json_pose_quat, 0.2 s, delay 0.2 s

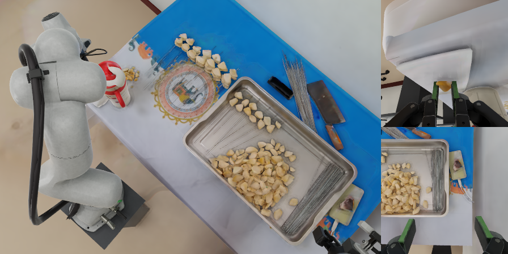R 346 -365 379, 46 -2 -89, -2 -100 1, 90. L 286 633 22, -19 -46 -87, 92 -38 0, 23. Camera 133 -17 1363, 20 17 -97, 64 -77 0
{"right": {"position": [0.346, -0.365, 0.379], "rotation": [0.006, 0.972, -0.010, 0.236], "gripper": 0.090}, "left": {"position": [0.286, 0.633, 0.022], "rotation": [0.145, 0.803, 0.537, -0.215], "gripper": 0.023}}

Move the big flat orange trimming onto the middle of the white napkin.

{"left": {"position": [0.286, 0.632, 0.022], "rotation": [0.144, 0.803, 0.537, -0.217], "gripper": 0.000}}
